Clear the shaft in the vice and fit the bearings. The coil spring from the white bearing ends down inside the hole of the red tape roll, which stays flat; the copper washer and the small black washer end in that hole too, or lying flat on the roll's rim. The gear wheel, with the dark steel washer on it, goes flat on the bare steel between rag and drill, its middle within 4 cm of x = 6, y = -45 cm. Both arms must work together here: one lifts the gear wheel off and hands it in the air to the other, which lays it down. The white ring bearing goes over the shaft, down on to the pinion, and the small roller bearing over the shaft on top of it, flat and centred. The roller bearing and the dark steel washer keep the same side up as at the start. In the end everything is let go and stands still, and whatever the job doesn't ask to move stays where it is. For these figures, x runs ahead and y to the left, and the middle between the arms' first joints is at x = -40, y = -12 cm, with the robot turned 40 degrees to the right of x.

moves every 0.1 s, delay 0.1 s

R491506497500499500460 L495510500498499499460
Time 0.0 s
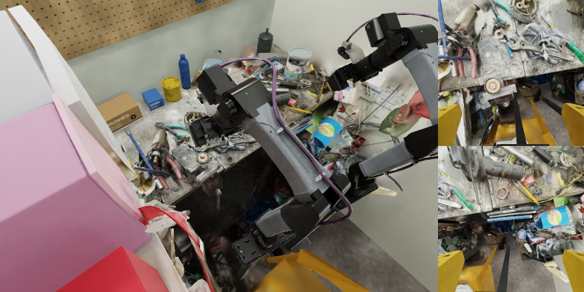C555 R604631409476587543588501548093 L496632355479588542589499546093

R482511494500498500460 L489519499496498498460
R472518491500497500460 L483530499493496496460
R467517489502498501474 L477534500492495496479
R468515490504500501484 L475535501492495497489
R469514492505501502500 L478531501494497499500
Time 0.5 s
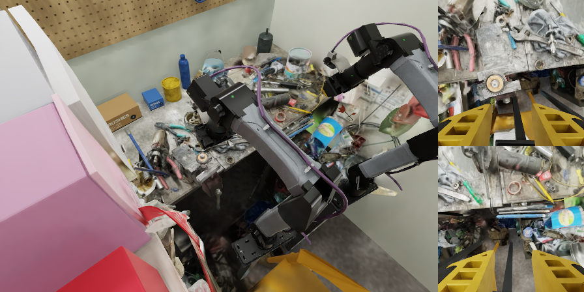C555 R595638405474589537584502554032 L493641354483592535587497549034

R469514494505501502500 L481526501496497500500
R467515495505501502500 L483523501497498501500
R478507499505503502500 L487515501498498502500
R477508499505503502500 L489514501
R475511498505503502500 L491513501
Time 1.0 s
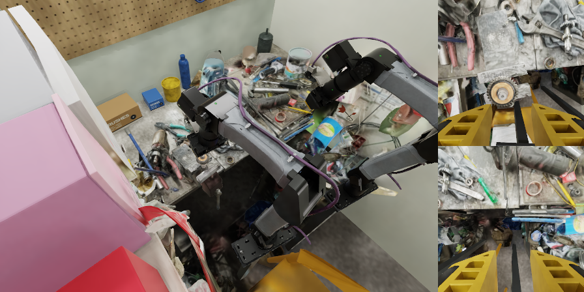C555 R581647400472589536581502559029 L488653354487595528585497552034

R467518493503500501500 L491515501
R476513497503501501500 L492509500
R475513500503502501500 L493503500
R472517500503502501500 L494499500
R465522495502500500500 L495499499
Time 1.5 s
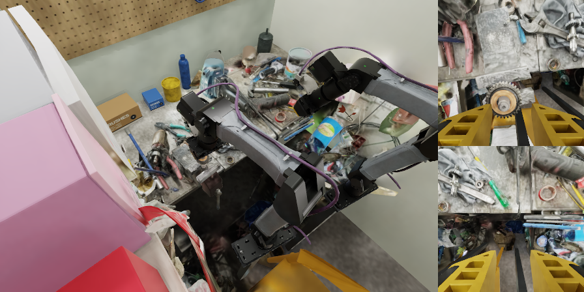C555 R570652396469588536579502562029 L487657354486595528585497552034

R475517498 L496499498
R474516499503502501500 L496500497
R472516498503502501500 L497500497
R465522494503500501500 L498499498
R474518497 L499498499
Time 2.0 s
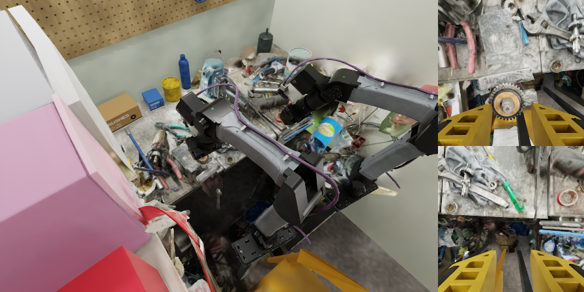C555 R558660392468588535576502565029 L486657354485595527585498553034

R474518498502501501500 L500498500
R471516498503501501500
R464521494503499501500
R473517496
R474518498503500501500
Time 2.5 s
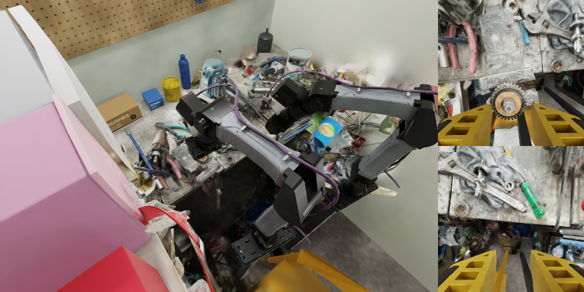C555 R547668388467588533573502569029 L486657354485595527585499553034

R473521500503500501500
R468528497502499500500
R468535498
R469536501502500501500
R478525504503501502500
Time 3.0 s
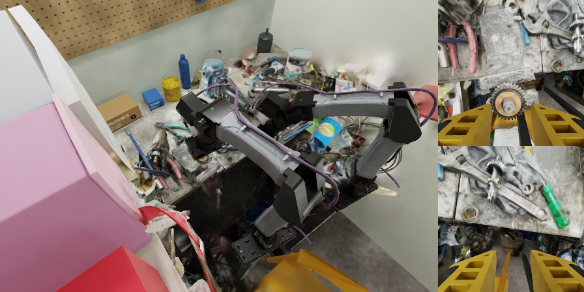C555 R536678386466589531570502571029 L486657354485595527585499553034

R481528506503501502500
R482530507503502502500
R485526506503502501500
R488528506503502500500
R490523506503502500500
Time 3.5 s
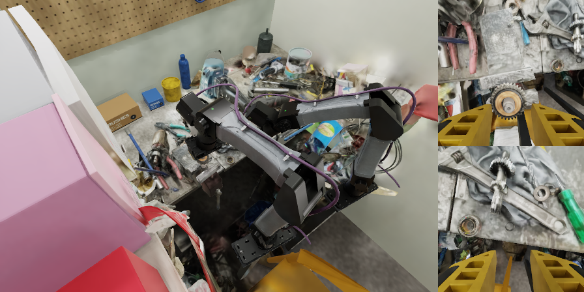C555 R529689388465588531570503572029 L486657354484595527585499553034

R491523507503502501500
R494523506
R496518505
R497515505
R497513505
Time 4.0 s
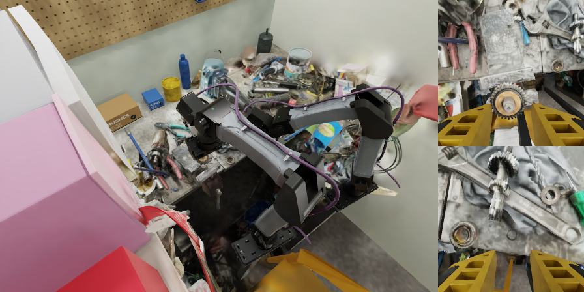C555 R526696389464587532570503572029 L486657354484595527585499553034

R499514505
R500516505
R501517505501502498500
R501516505501501498500
R502513505502501498500
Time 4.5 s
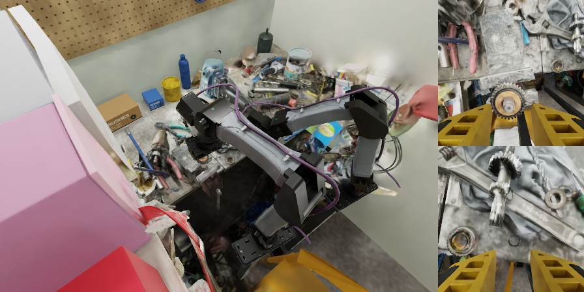C555 R525698390463587532570503572029 L486657354484595527585499553034

R502510503
R502509503
R503509503501501497500
R504509503501501497500
R504509502501501497500
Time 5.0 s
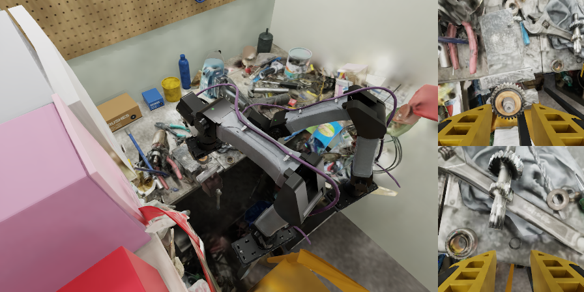C555 R524699390462587532570504572029 L486657354484595527585499553034

R503506502
R502504502
R502502502
hold
hold
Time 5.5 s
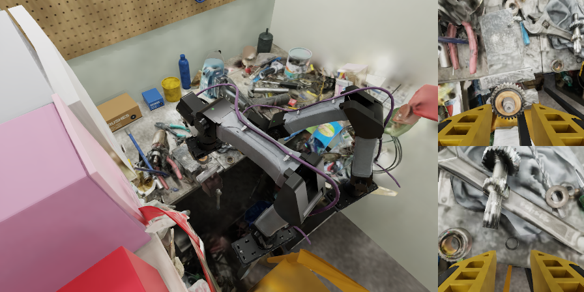C555 R525701390464587533570501571029 L486657354484595527585499553034

hold
hold
R499506500 L498504500
R499511500 L497508499
R498516501 L497512499
R498517501 L497516498
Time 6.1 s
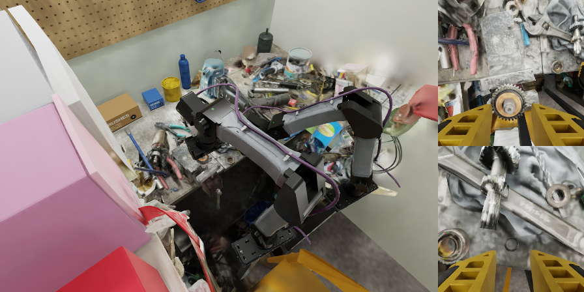C555 R525704390465587533570501571029 L485657354484595528585499553034

R497511501 L499516497
R496507502 L499515498
R495505502 L500515498
R496504502 L500514497
R497506502 L500511497
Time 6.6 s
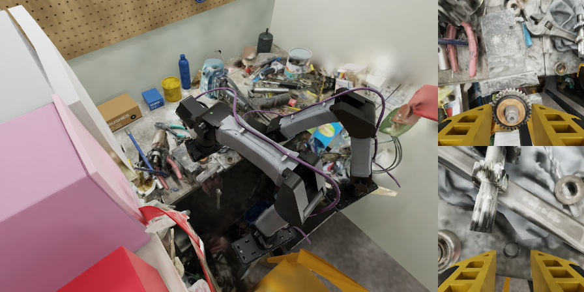C555 R525708391465588533570501571029 L485661354483595528585499553034

R497507502 L500508497
R497506502 L500508497
R498505502 L501508497
R499506501 L501508496
R501506501 L501507497
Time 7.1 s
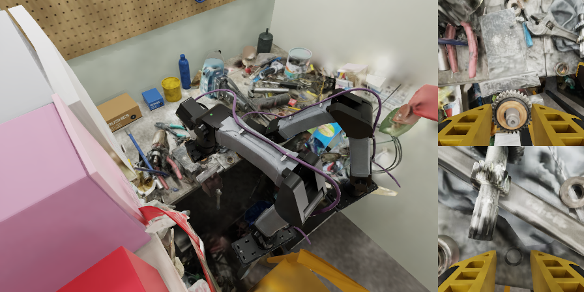C555 R523710391464587534570502571029 L484662354483595528585500553034

R502506500 L501504498
R503506500 L501502499
R503506499 L501502499
R503506499 L501502499
R503506499 L501502499
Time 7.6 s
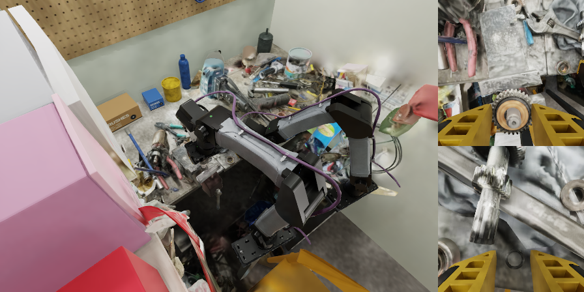C555 R523710391463586534570502571029 L485663354483595527585500553034

R503506499499500498495 L501502499499500499495
R503506499499500498495 L501502499499500499495
R503506499499500498494 L501502499499500499494
R504505499499500498494 L501502499499501499494
R504506498499500498494 L501502499499500499495
R504506498498499498495 L501502500499500499495
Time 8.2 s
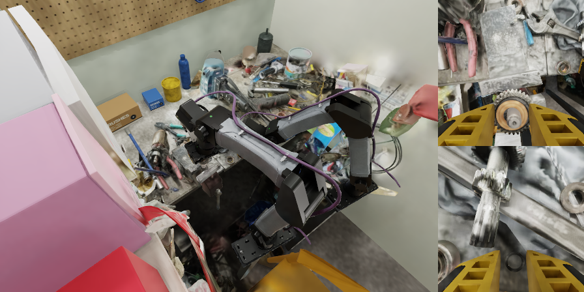C555 R522710392463586535571502571020 L484663354483595528585500553029

R505506498 L501502500499500499507
R505505497 L501502500
R505505497 L501502499
R505505498 L501502499
R505505498
R505505497
R505505498
R505505498
R505505497
R505505498
R505505498
R505505497
R505505498
R505505498
R505505498
R505505498
R505505497
R505498497 L500492501
R506490497 L500484501
R509476493 L500475501
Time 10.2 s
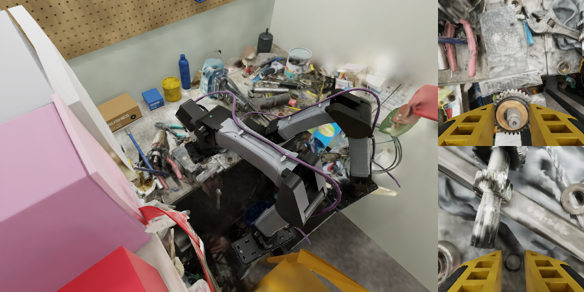C555 R522710392462586535570502571017 L484663354483595527585500553029

R512461490 L500466501
R517448488 L499462501503500502500
R515436489 L499464501503500502500
R506433493502500506500 L500472500
R509435502502502508500 L499480501
